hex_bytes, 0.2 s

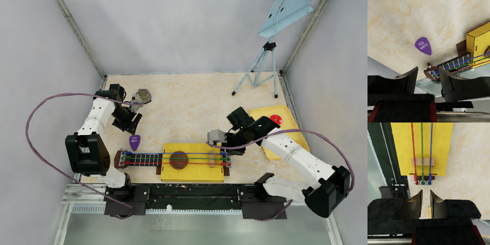R 165 806 312, -43 90 2, 3 -1 100, 20. L -302 827 430, 16 98 7, 86 -10 -49, 58. Camera 960, -4 87 50, 100 4 0

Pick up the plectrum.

8007FB800800800800C5D8287DC88185B7CD631418
